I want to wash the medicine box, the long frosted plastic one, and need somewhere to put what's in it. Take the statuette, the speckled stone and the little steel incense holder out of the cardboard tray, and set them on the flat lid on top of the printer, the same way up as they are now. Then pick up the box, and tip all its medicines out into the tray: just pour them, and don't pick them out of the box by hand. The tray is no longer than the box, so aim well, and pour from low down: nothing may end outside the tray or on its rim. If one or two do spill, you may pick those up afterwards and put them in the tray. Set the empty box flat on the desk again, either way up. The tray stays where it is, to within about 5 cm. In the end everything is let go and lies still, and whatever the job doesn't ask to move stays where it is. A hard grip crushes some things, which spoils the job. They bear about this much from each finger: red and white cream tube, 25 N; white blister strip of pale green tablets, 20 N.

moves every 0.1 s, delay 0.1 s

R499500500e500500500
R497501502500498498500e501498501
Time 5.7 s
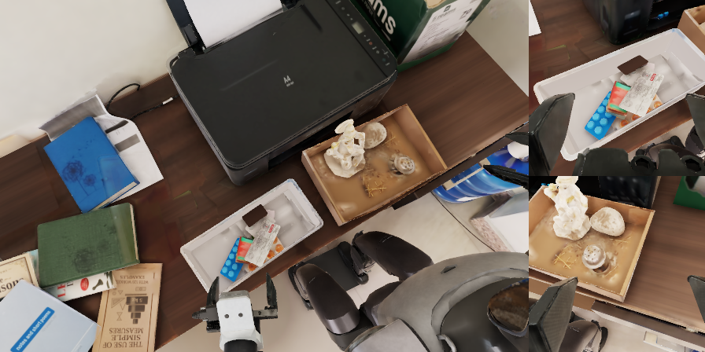C573 R608643306439558554568504573082e636640251 L486644251499557582600498503082e512643194

R494503503501496496500e502497502
R491505505502493494500e504495503
R487506506503491492500e504493504
R483507507504489491500e506491506
R479508507504487491500e506490507
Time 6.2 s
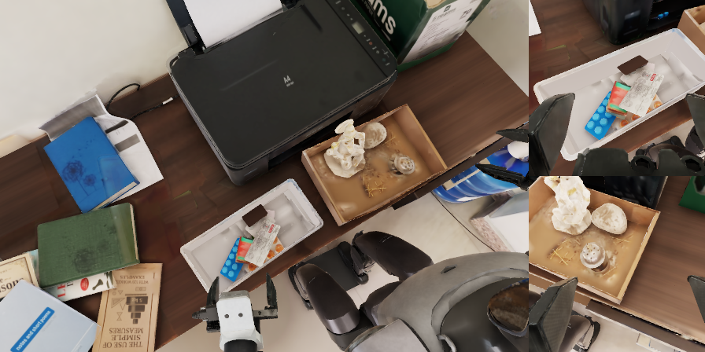C573 R604645308440563550561495579082e637638253 L486644251499557582600498503082e512643194

R476508507505486492500e506489508
R473509506505486494500e506488508
R469510504505486496500e506487508
R467510501505487498500e506486509
R466510499504489501500e506485509
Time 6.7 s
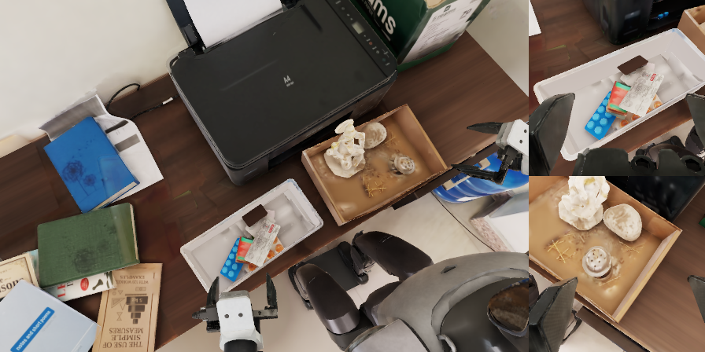C573 R593650310438566542543484589082e640632256 L486644251499557582600498503082e512643194

R466510497502491503500e505484509
R467510495501494505500e504484510
R471510493499497506500e504484509
R475511493497501506500e503484509
R481511494495504506500e502485509
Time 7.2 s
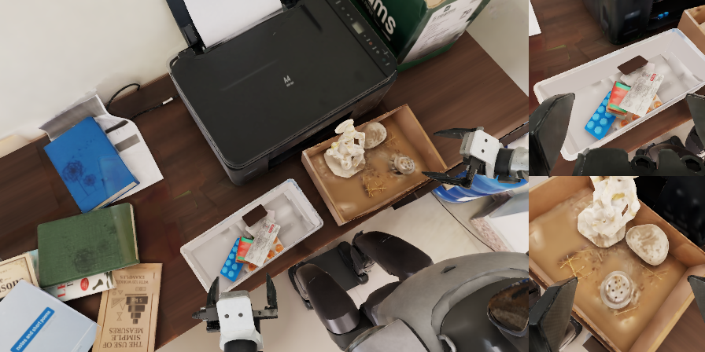C573 R580655308432563537536485592082e642625260 L486644251499557582600498503082e512643194

R486513495494508506500e501485508
R492513497494511505500e501486507
R498515498493513503500e501486507
R504515499493515502500e500487506
R508515500493515500500e500488505
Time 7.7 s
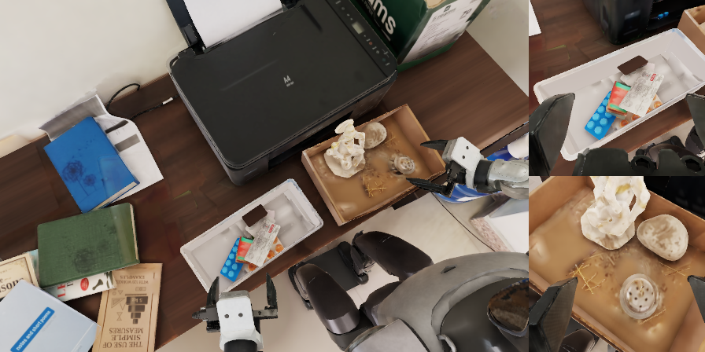C573 R578662307435564541549494587082e643619264 L486644251499557582600498503082e512643194

R511514501493515499500e500490505
R512513501494514498500e499491505
R511510502496512498500e499493504
R509507501497509498500e499495503
R506504501499506499500e500497501
